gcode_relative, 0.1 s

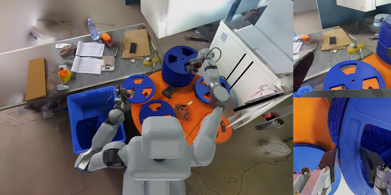R 743 -309 255, 27 9 -96, 91 31 28, 35. L 539 210 370, 95 -15 -26, -15 -99 0, 100. Camera -136 49 1463, 46 1 -89, 1 -100 -1

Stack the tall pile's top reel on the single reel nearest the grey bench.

T1 G91 G1 X0.0 Y0.0 Z0.0 A0.0 B0.0 C0.0 S0.0
